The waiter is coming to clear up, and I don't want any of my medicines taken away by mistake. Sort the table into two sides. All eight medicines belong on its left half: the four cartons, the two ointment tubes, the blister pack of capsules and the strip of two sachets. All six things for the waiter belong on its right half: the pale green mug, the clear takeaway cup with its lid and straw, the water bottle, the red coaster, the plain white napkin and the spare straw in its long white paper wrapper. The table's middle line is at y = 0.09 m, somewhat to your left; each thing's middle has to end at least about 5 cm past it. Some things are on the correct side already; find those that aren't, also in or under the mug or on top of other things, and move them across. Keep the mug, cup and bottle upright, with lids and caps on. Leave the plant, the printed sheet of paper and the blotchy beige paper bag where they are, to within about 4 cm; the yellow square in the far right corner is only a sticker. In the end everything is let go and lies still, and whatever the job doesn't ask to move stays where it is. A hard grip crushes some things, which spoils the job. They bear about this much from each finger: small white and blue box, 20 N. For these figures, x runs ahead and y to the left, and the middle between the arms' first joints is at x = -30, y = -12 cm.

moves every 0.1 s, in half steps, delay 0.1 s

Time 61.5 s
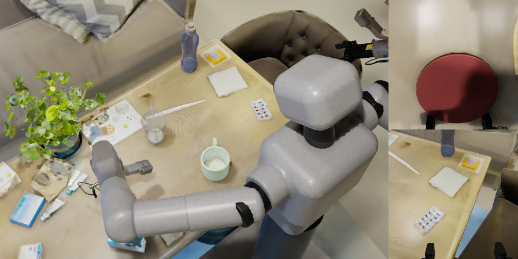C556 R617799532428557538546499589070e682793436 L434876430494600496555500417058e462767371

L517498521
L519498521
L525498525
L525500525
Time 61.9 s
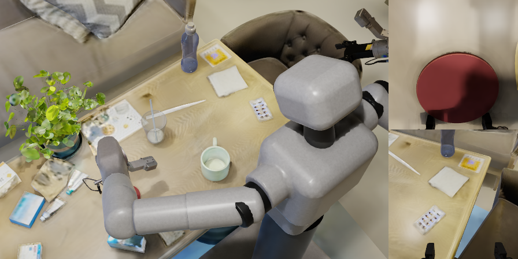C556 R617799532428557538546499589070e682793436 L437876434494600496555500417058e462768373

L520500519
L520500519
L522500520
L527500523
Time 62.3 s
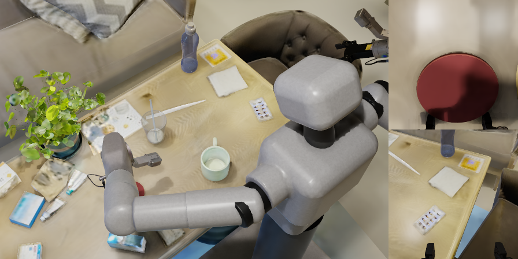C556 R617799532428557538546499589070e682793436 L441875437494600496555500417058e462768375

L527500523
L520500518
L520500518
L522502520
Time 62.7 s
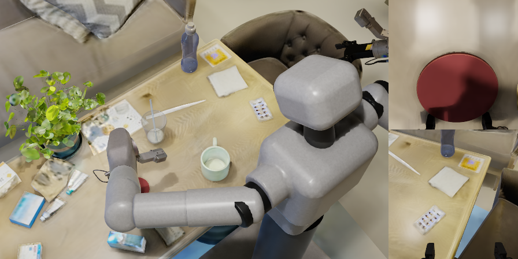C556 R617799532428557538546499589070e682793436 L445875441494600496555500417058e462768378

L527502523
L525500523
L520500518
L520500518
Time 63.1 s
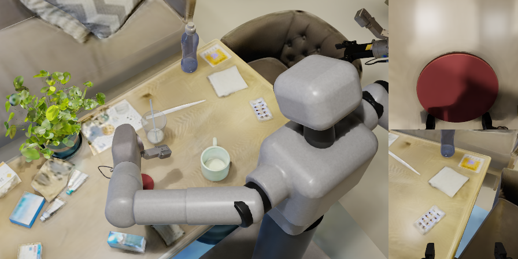C556 R617799532428557538546499589070e682793436 L448875445494600496555500417058e462769380

L522502518
L528502521e500494523
L527502523e502494523
L514498516
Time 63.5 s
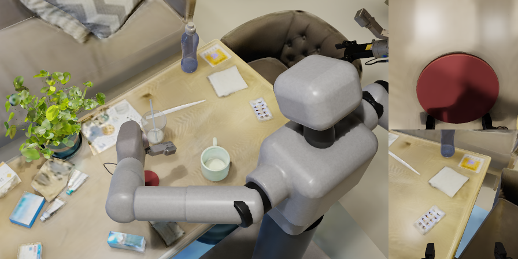C556 R617799532428557538546499589070e682793436 L453876448494600496555500417058e463769383

L516498517
L520498519
L525498525
L525498525
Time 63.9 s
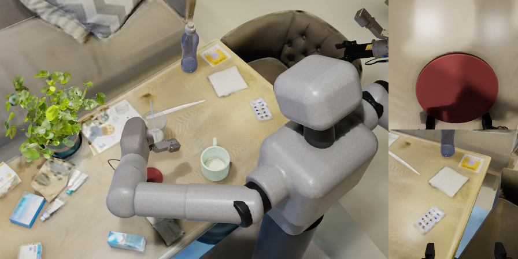C556 R617799532428557538546499589070e682793436 L456876451494600496555500417058e463769387

L518500517
L520502518
L522502520
L525500523
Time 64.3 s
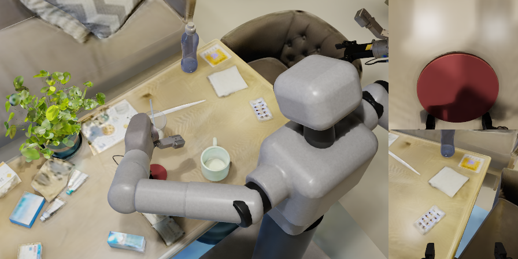C556 R617799532428557538546499589070e682793436 L460876455494600496555500416058e464770390

L523500522
L518500517
L518500517
L520500519
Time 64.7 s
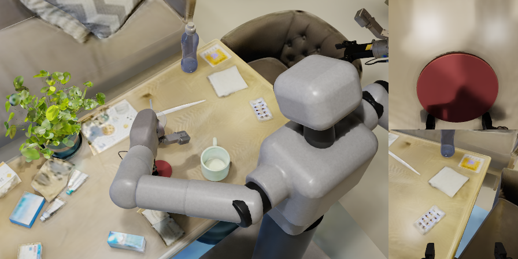C556 R617799532428557538546499589070e682793436 L464875458494600496555500416058e465770393

L523502522
L523502522
L519500515
L518500517
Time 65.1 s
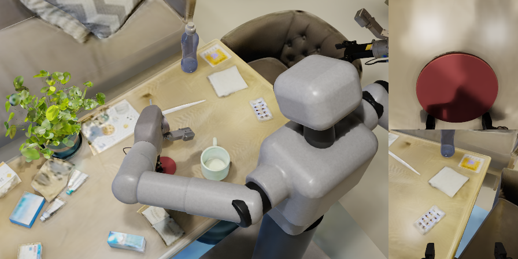C556 R617799532428557538546499589070e682793436 L467876462494600496555500416058e466771397

L520502518
L525502523
L525500523
L518500517
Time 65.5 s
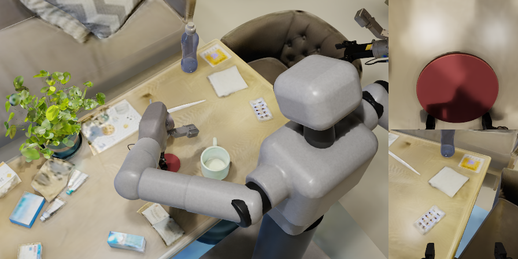C556 R617799532428557538546499589070e682793436 L471876466494600496555500416058e467772400

L517500515
L517502515
L520500518
L519500515
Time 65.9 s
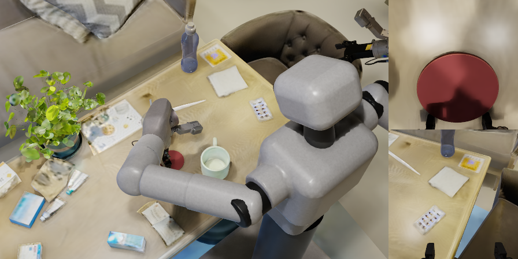C556 R617799532428557538546499589070e682793436 L474876469494600497555501416058e468773403

L517500515
L503486503
L491472494
L484462492
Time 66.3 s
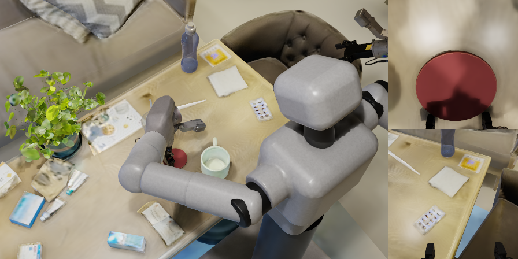C556 R617799532428557538546499589070e682793436 L476874470494600496555500416058e469772404

L485460494
L492476498
L498490501
hold
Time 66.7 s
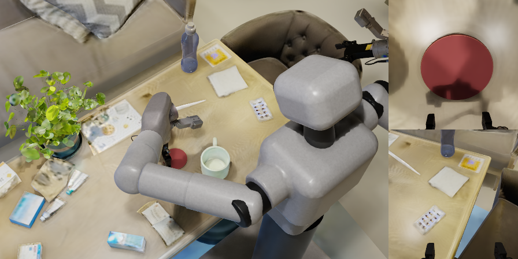C556 R617799532428557538546499589070e682793436 L474869469494600497555500416058e467768401

hold
L476478481
L454456462
L430436449
L428430443
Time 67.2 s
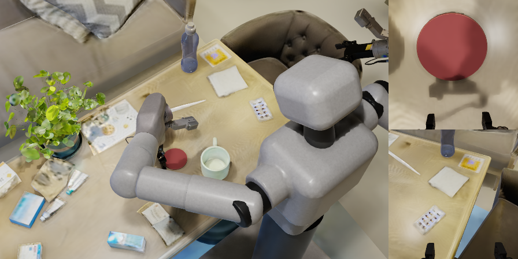C556 R617799532428557538546499589070e682793436 L469863464495600496555500416058e465764396

L422426441
L423426439e492438434
L422426441e499438438
L420424441
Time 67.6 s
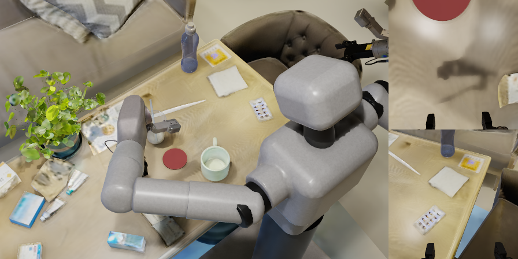C556 R617799532428557538546499589070e682793436 L455849451495600496555499416058e462755382

L422426441
L422426441500498502500
L422426441e512460453
L422426441e513460458
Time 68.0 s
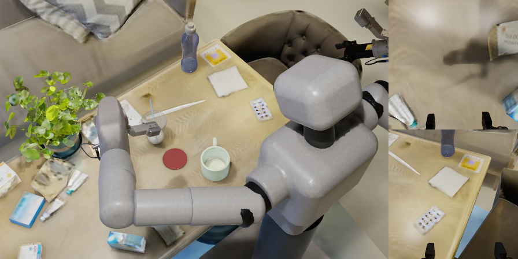C556 R617799532428557538546499589070e682793436 L440835439495600495554499416058e463748370

L429432447
L438442453
L465468475
L484486492
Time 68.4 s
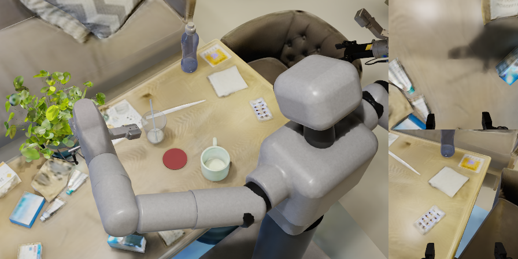C556 R617799532428557538546499589070e682793436 L428824429494600495555499416058e465742363

hold
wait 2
R500502502e500500500
R500510508500504500500e498504500
R498520516500506502500e495508497
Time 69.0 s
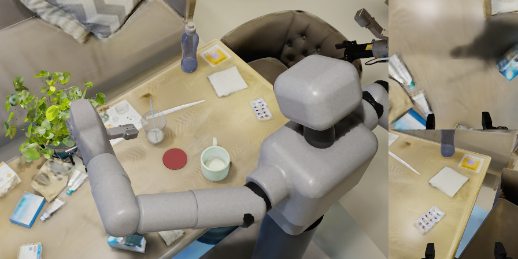C556 R617799532428557539547499588070e682793436 L427823429494600496555500417058e465741363

R497530522500510502500e493512496
R497540528499514504500e489514493
R495550530499514504500e487518493
R492558533499516504500e483520494
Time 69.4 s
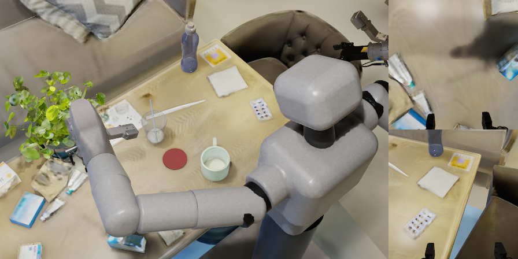C556 R616806537430556545554499584070e681795435 L427823429494600496555500417058e465741363

R487566534499520504500e481524493
R484574531499520506500e479526493
R479580528497520505500e477526492
R475586525495522503500e475528494
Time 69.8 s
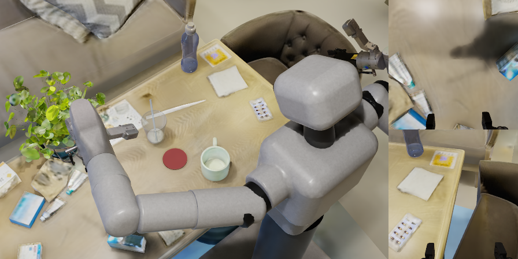C556 R614819545436555554565501576070e677799434 L427823429494600496555500417058e465741363

R466588518495522503500e472530495
R460588511495522503500e471530493
R453590505495522503500e468530494
R448586495496520501500e467530494
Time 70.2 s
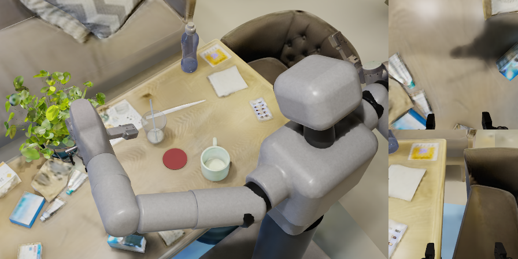C556 R609837549446556563577503564070e672805433 L427823429494600496555500417058e465741363

R441584487494520500500e466528496
R435578479494518500500e466528496
R431570470494516500500e466526496
R431562464494516499500e464526495
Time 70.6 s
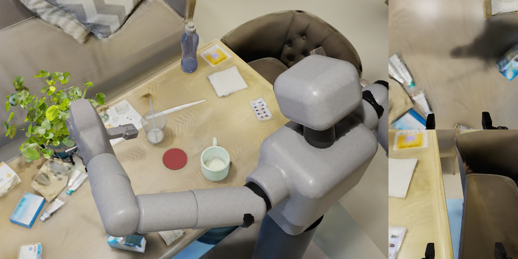C556 R598854546456559568586504551070e665810432 L427823429494600496555500417058e465741363

R430554459494514499500e466524497
R428546457496512499500e466522497
R431538454497512497500e468520498
R434530452497510497500e468518498
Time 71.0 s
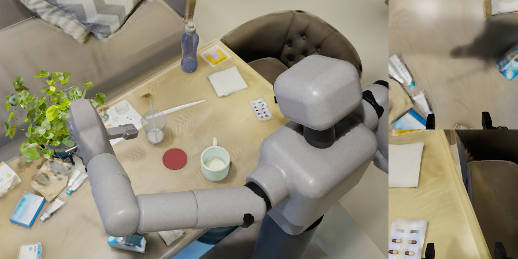C556 R586864539466562571591503541070e659815431 L427823429494600496555500417058e465741363

R438522453497508497500e471516499
R445516455499508498500e473514499
R451510459498506500500e478512498
R460506463e480510497
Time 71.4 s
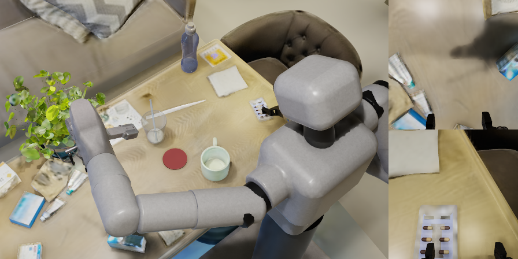C556 R574869529473564572594501534070e653818431 L427823429494600496555500417058e465741363

R468502471498502500500e484508498
R479502478499504498500e487506501
R485502488e491504502
R491502494e496502501
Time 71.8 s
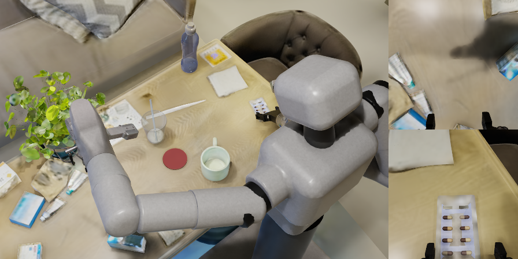C556 R570869524475565572594500533070e651819431 L427823429494600496555500417058e465741363

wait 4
R498502500
R498504501
R498506501
R500506502
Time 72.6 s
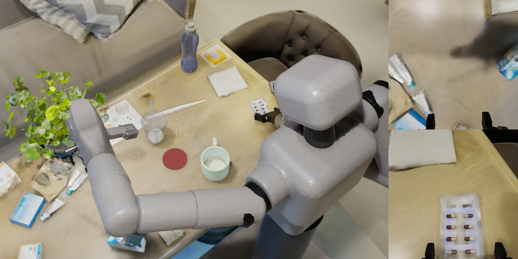C556 R569870524475565572595500533070e651819431 L427823429494600496555500417058e465741363

R498506500e509500515
R498506501e510500517
R499506504
R500506502
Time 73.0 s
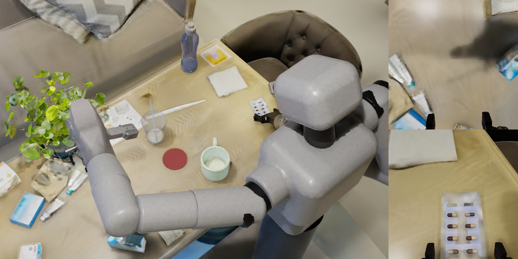C556 R569871524475565572595501532070e651819433 L427823429494600496555500417058e465741363

R500506502
R500506502
R500506502
R500506502
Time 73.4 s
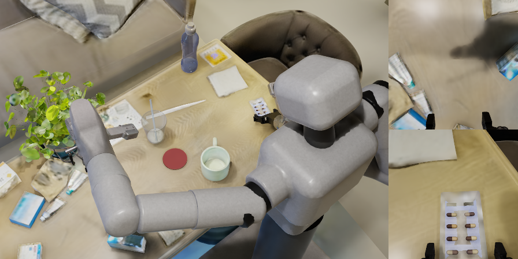C556 R569872524475565572595501532070e651820433 L427823429494600496555500417058e465741363

R500506502
R500504502
R500504502
R498504501e507500512
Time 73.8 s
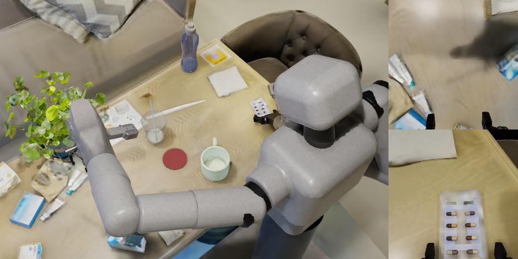C556 R569874525475565572595501532070e651820434 L427823429494600496555500417058e465741363

R498506501e507500512
R500506502
R501506502
R500506500
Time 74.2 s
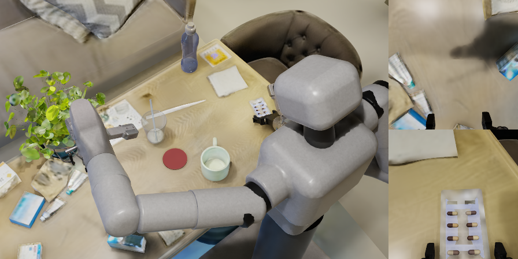C556 R568875525475565572595501532070e651820435 L427823429494600496555500417058e465741363

R500508500
R500500500
hold
hold
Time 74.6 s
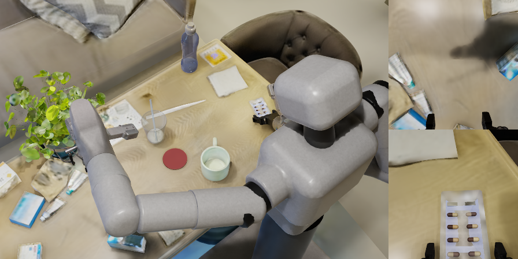C556 R568875525475564572595501532070e651820435 L427823429494600496555500417058e465741363

hold
hold
R500502500500500500460
R500502500500500500460
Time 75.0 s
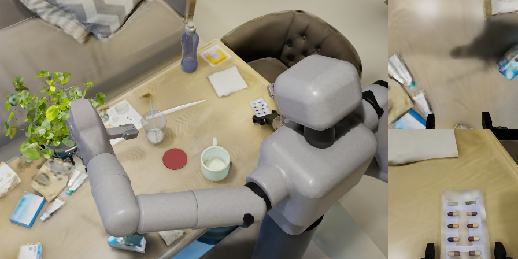C556 R568874525475564572595501532065e651820435 L427823429494600496555500417058e465741363

R500502500500500500460
R500502500500500500460
R500502500500500500460
R500502500500500500460
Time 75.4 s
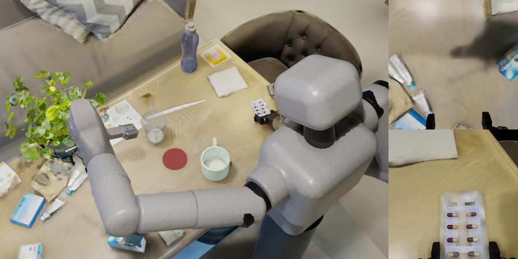C556 R568874525475564572595501532057e651820435 L427823429494600496555500417058e465741363

R493468496
R484434490
R462404480
R446398470
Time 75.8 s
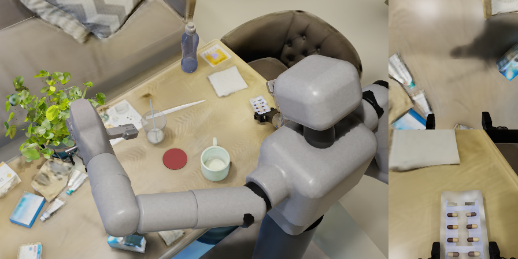C556 R567867523476565572595499533057e650820434 L427823429494600496555500417058e465741363

R436394467
R436394467e438520499
R443404471e438518501
R448414477
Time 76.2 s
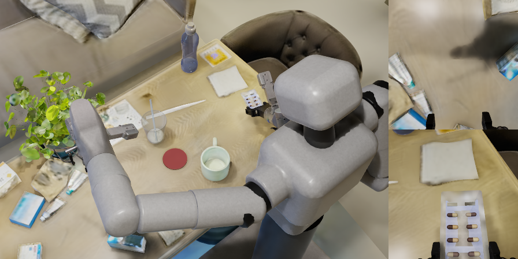C556 R556849516476566572595499533057e640823432 L427823429494600496555500417058e465741363

R470448488
R488478499
R501494504
R501494502
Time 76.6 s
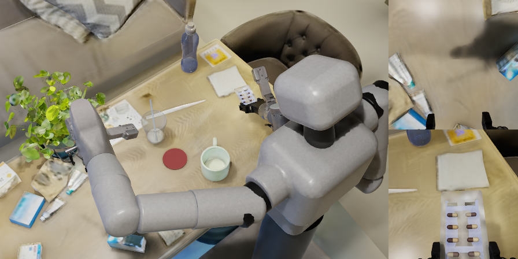C556 R551841514475565572594500533057e634825431 L427823429494600496555500417058e465741363

R501494502
R501494504
R501496502
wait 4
R486502497500498502490e493502502
R446506484499488506490e484506513
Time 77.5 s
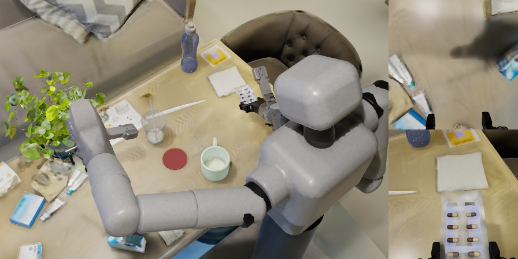C556 R551840514475564572595501533057e633825432 L427823429494600496555500417058e465741363

R390510464497472512490e470510529
R341512443496458516490e458514545
R306510418495448519490e444514558
R290506393497440520490e433510568
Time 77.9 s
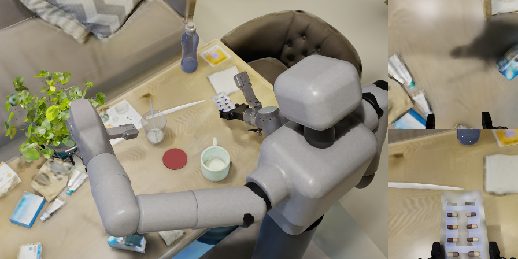C556 R527843505454563562585510552057e627826438 L427823429494600496555500417058e465741363

R289506372500434516490e425504576
R302510355503430513490e419496583
R325518350506430510490e416486586
R356532358509432504490e416476588
